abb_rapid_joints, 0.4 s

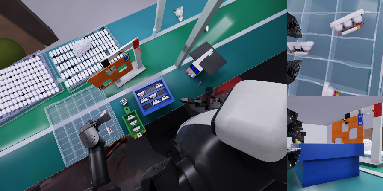R joints 49 -27 1 -108 -84 28 46, 187 -107 113, 66 75 0, 0 0 -100, 20. L joints 5 62 -13 -95 -39 19 -67, 371 540 28, 12 22 -97, -99 -3 -13, 43. Camera 227 192 927, 16 -10 -98, -53 -85 0
T_ROB_R: MoveAbsJ [49.5,-27.2,1.4,-107.9,-83.7,27.6,45.8], vmax, fine, tool0;
T_ROB_R: g_MoveTo 19.6;
T_ROB_L: MoveAbsJ [4.8,62.2,-13.0,-95.0,-39.1,19.4,-67.3], vmax, fine, tool0;
T_ROB_L: g_MoveTo 42.5;

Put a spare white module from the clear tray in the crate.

T_ROB_R: g_MoveTo 20.3;
T_ROB_L: MoveAbsJ [5.0,62.2,-12.9,-95.1,-39.0,19.4,-67.0], vmax, fine, tool0;
T_ROB_L: g_MoveTo 0.0;
